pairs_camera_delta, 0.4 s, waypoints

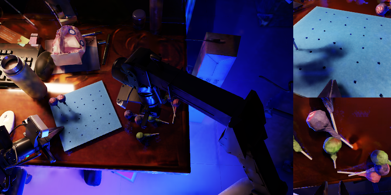R 29 40 738, 18 45 87, 27 -88 40, 14. L -279 103 777, 70 -40 59, 66 68 -32, 0. Camera 766, 0 -41 -91

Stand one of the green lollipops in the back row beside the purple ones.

R: position x=+13 y=+3 z=+2 rotation rx=-1.1 ry=+2.8 rz=-1.7 grip=+1 | L: position x=+0 y=+4 z=+4 rotation rx=-1.3 ry=-0.2 rz=-0.2
